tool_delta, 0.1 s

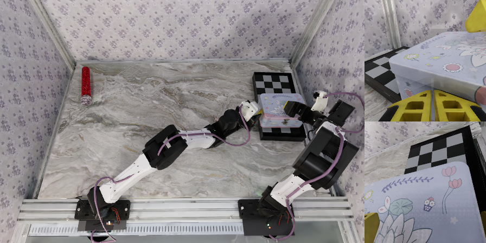R 462 825 553, -26 47 84, 91 42 5, 93. L 316 855 556, 85 2 53, 53 1 -85, 0. Camera 952, -1 86 51, 100 1 0

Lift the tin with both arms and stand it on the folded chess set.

R471491508506493507499 L472508500496495500501
